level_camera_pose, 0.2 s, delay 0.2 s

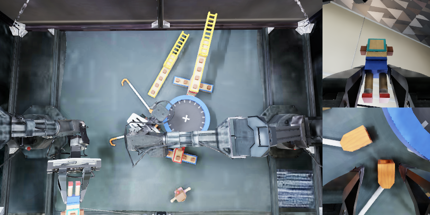R -40 839 26, 22 94 25, 76 0 -66, 51. L -246 606 -182, 16 -42 -89, 90 43 -4, 30. Camera 853, -1 99 11, 100 1 0
R490710256522594525576500434051 L439652204516458411590543496030

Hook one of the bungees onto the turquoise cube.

R490709255522594525575500434052 L440651206519458411591542499000
